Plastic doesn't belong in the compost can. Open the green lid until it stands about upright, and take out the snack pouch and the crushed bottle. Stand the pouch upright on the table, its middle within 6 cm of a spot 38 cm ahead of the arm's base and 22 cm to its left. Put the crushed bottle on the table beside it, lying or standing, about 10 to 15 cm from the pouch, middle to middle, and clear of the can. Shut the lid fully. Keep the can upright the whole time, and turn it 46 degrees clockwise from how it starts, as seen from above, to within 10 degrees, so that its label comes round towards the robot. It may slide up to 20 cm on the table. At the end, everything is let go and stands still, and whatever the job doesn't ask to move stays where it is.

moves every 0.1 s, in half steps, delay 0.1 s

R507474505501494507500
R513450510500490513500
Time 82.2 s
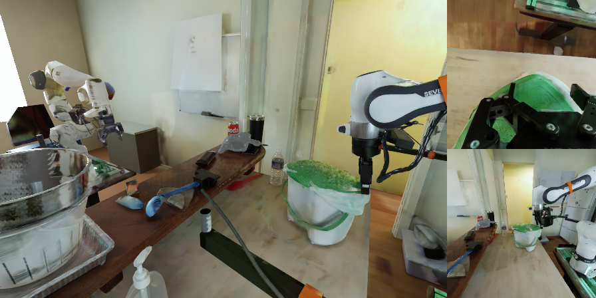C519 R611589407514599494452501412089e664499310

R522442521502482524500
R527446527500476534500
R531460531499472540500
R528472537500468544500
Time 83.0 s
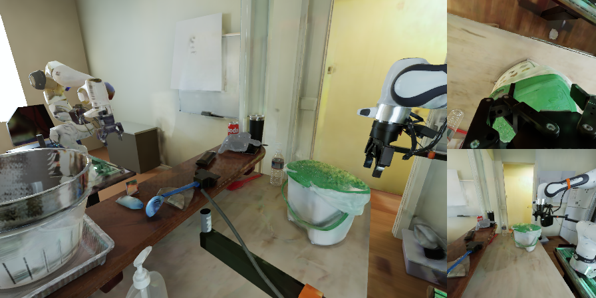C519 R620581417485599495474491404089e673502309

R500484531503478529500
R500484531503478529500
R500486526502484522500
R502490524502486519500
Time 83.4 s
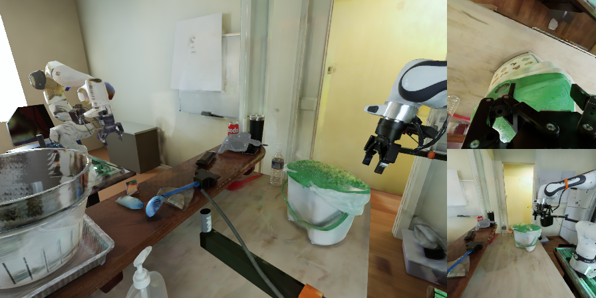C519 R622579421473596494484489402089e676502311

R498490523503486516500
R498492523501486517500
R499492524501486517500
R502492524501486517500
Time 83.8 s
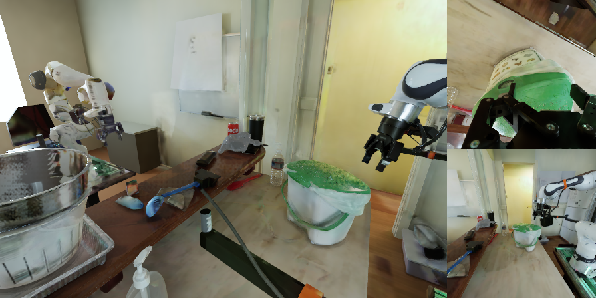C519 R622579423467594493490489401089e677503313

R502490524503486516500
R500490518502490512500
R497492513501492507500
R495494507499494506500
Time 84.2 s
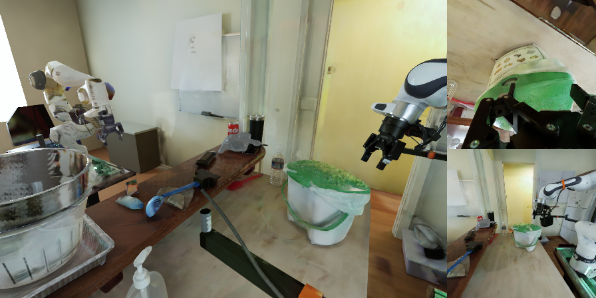C519 R624578426461592492495490401089e678503315

R495494504
R495494504
R495494504
R497494503
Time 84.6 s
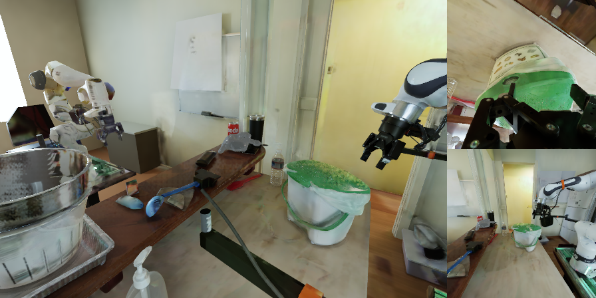C519 R623578426460591492496490401089e678503316

hold
hold
hold
hold
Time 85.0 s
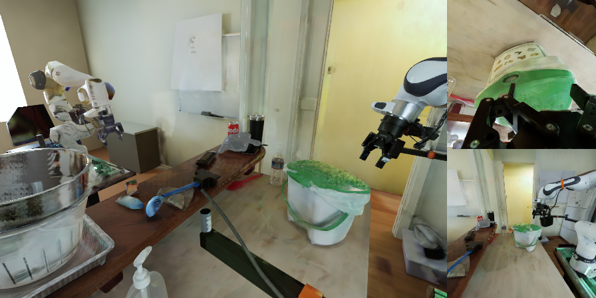C519 R623577427460591491498489401089e678503317

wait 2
R503500500e496498498
R507498502500498500500e483492501
R515496506497494500500e459484507
R523494512496490501500e433474516
R527494520495486504500e409468531
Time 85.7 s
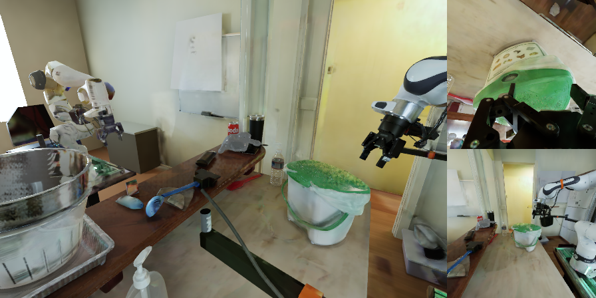C519 R623577427458590489500488401089e676502317

R526498528494484505500e390466549
R523508538493480511500e378470572
R517518549494476515500e377478596
R513530557495474522500e385490618
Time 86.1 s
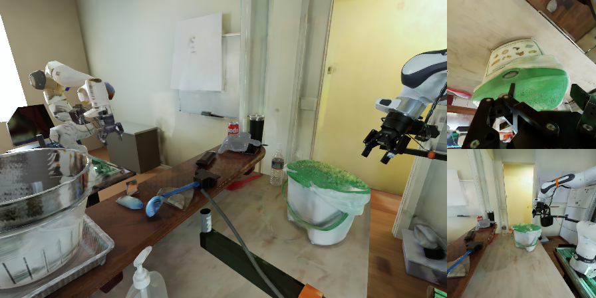C519 R626574430451586483512487402089e662498324

R509538565496474527500e400504634
R509546570498474533500e421516643
R510550572501476536500e445528644
R513550569503480539500e466536634
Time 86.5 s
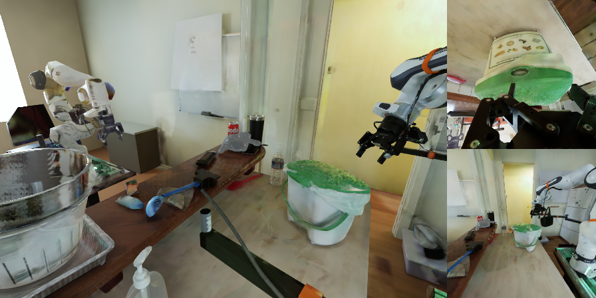C519 R626578437441578477525490404089e651498337

R514544561505484535500e482538616
R513536551506488529500e494536593
R511524535504492520500e501528564
R509514521502496512500e503518539
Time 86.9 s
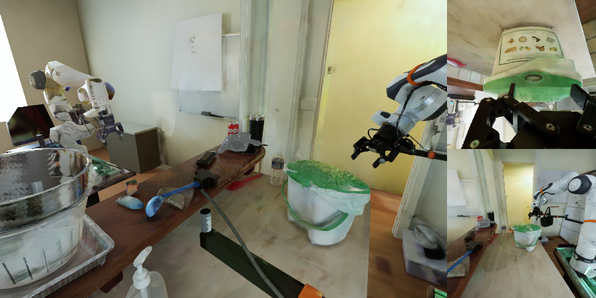C519 R628584445430567474534498406089e647502353

R505506509499498506500
R507504505
R507502502
R508504501
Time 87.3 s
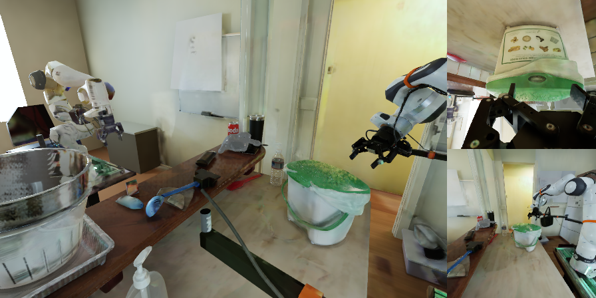C519 R627584447429565473536500407089e647504357

R508506501
R508506501
R507506502
R507506502
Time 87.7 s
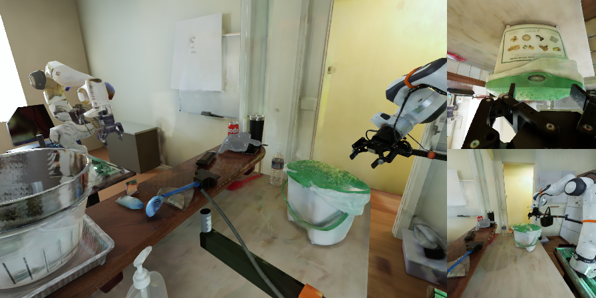C519 R628584447428564472536500407089e647504357

R507506502
R507504502
R507504502
R507504502
R496530498498502501460
R486556493498502504460
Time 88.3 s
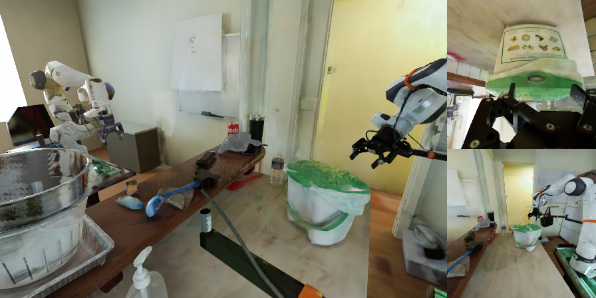C519 R628585446428563472536500407086e647504358

R477580488498500507460
R468594483498500510460
R455590477499498511460
R446580475499498511460
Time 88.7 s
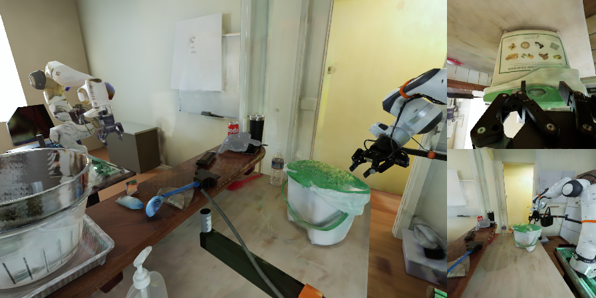C519 R626595445426560471536498407053e647506361

R440552474501498507460
R437530474504498505461
R436508472504498502470
R432498471506500501479
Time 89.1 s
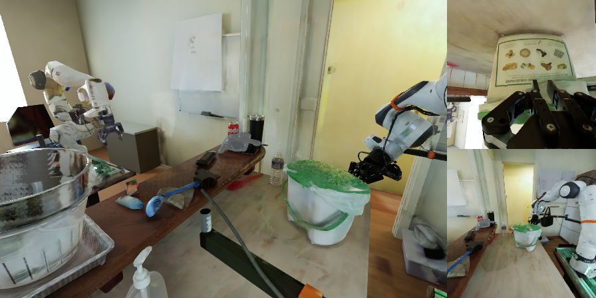C519 R620605443424557469536498407012e645508364

R444492473506500501488
R458488475
R471472477
R478458482
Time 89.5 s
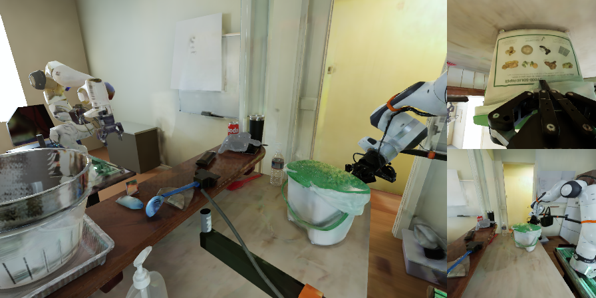C519 R616605442424557469537499407000e644507363

R480440482501502502500
R483430483500502503500
R483416480495500507500
R483408480495500509500
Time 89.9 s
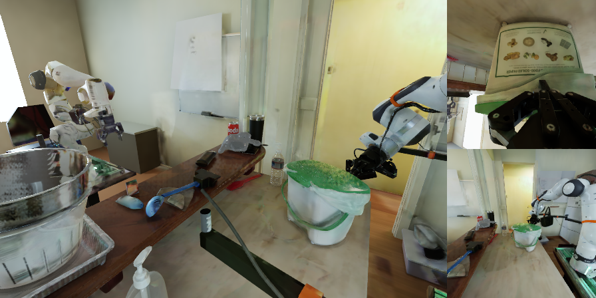C519 R615598442423556470537501407000e645505360

R482398481492500512500
R476392481491500515500
R471386480490500516500
R467382478490500516500
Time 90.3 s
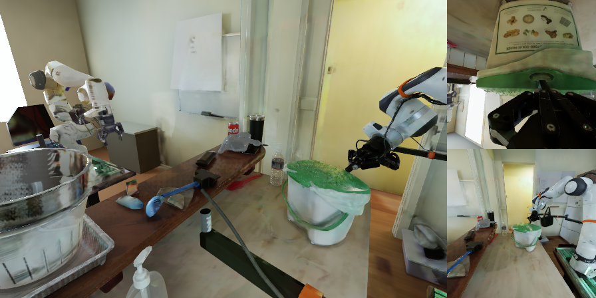C519 R614586441419550469537501407000e646504357

R458380475490500516500
R452378473490500519500
R442380467490500519500
R437384464490500519500
